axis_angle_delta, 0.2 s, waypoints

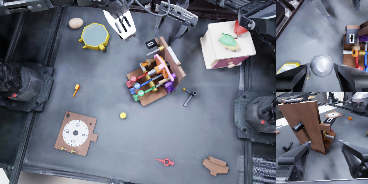R 232 -62 123, -89 42 -17, 44 89 -13, 66. L 204 72 193, 22 -21 -95, -81 -59 -5, 41. Camera -128 -18 718, 23 4 -97, 13 -99 -1

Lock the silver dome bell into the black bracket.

right position: 0.0 0.0 0.0; rotation: -0.33 0.57 0.76 0.1; gripper: 6.7
left position: -0.7 -3.7 0.3; rotation: -0.92 -0.30 -0.26 4.0; gripper: 2.9
